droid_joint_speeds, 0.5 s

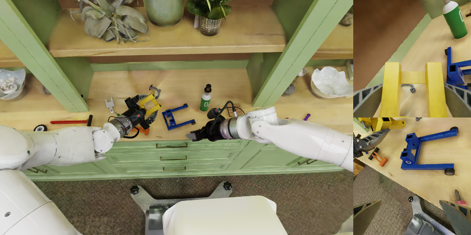R joints -9 -27 -14 -113 116 30 -9, 418 -41 79, 28 62 -73, 46 -76 -46, 87. L joints -20 -47 74 -98 -57 -30 28, 565 147 101, 75 -57 -33, -63 -50 -59, 71. Camera 85 53 809, 50 -2 -87, -5 -100 0

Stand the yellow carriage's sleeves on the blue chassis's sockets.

[-0.06, -0.06, -0.02, 0.07, -0.08, -0.06, 0.12, 0.00, 0.00, -0.11, 0.09, 0.06, 0.59, 0.14, 0.35, 0.66]
